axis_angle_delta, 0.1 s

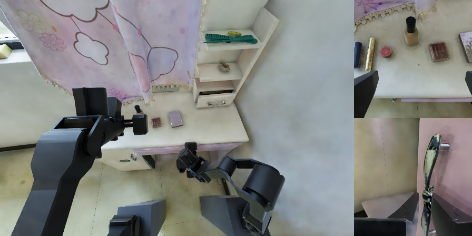R 290 -33 -92, 58 8 -81, 81 1 58, 9. L 332 222 252, 64 0 -77, -1 -100 -1, 84. Camera 95 50 640, 53 -3 -85, -7 -100 0

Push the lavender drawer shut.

right position: 0.5 0.2 0.0; rotation: 0.62 -0.64 -0.46 0.5; gripper: 0.3
left gripper: 8.6
